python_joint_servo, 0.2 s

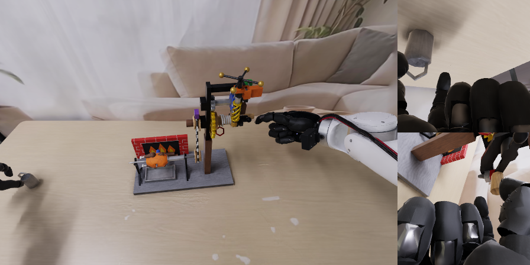R joints -37 -41 20 -62 67 9 22, 598 -185 220, 24 94 23, -58 -5 81, 27, tips -12 -133 201, 7 -167 203, -4 -123 119, -5 -129 104, 21 -117 97. L joints 86 -44 -82 -66 38 20 -5, 496 578 60, 49 -31 -82, 52 85 -1, 49, tips -29 128 206, -5 182 199, -4 127 108, 4 136 94, 15 128 80. Camera 161 -10 622, 70 1 -72, 0 -100 -1
right.servo_j([-0.643, -0.714, 0.353, -1.090, 1.163, 0.156, 0.391])
right.gripper.move(0.027)
right.move_thumb(-0.012, -0.133, 0.201)
right.move_index(0.007, -0.167, 0.203)
right.move_middle(-0.004, -0.123, 0.119)
right.move_ring(-0.005, -0.129, 0.104)
right.move_little(0.021, -0.117, 0.097)
left.servo_j([1.502, -0.763, -1.428, -1.158, 0.670, 0.344, -0.092])
left.gripper.move(0.049)
left.move_thumb(-0.029, 0.128, 0.206)
left.move_index(-0.005, 0.182, 0.199)
left.move_middle(-0.004, 0.127, 0.108)
left.move_ring(0.004, 0.136, 0.094)
left.move_little(0.015, 0.128, 0.080)

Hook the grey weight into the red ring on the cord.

right.servo_j([-0.632, -0.726, 0.354, -1.086, 1.160, 0.166, 0.381])
right.gripper.move(0.030)
right.move_thumb(-0.011, -0.133, 0.200)
right.move_little(0.021, -0.117, 0.096)
left.servo_j([1.478, -0.780, -1.412, -1.142, 0.682, 0.366, -0.096])
left.gripper.move(0.052)
left.move_thumb(-0.028, 0.128, 0.205)
left.move_index(-0.005, 0.181, 0.199)
